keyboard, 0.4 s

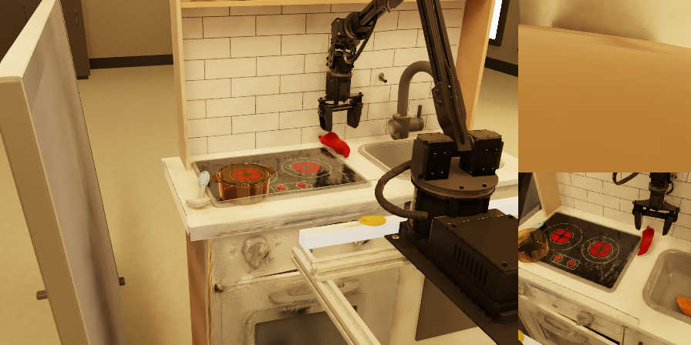R 160 317 975, 0 100 0, 90 -1 43, 50. Camera 442, 0 40 92, 100 -1 0

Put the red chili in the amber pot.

> a3 f33 s4 x3
